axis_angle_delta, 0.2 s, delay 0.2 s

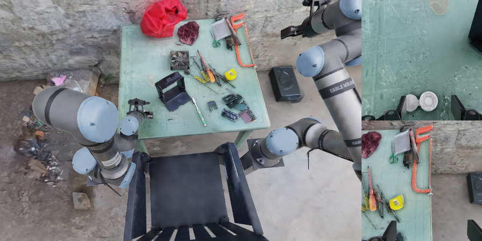R 381 -483 425, 50 3 -87, 1 -100 -3, 88. L 289 208 25, 58 -7 -81, -14 -99 -2, 60. Camera -224 21 1094, 38 -2 -92, -9 -100 -2

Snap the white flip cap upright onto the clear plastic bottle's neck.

left position: 0.0 0.0 0.0; rotation: -0.44 -0.90 0.07 0.1; gripper: 5.6
